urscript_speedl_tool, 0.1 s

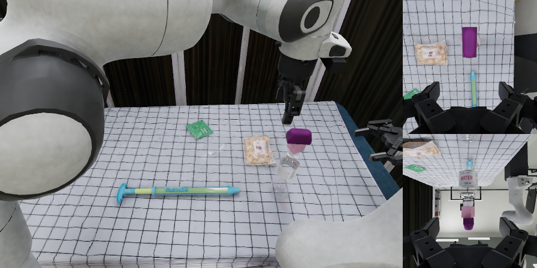R 453 517 480, -97 25 0, 0 0 -100, 85. L 202 396 489, -1 100 0, -6 0 -100, 85. Camera 759, 0 70 71, 100 1 0

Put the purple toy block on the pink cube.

halt
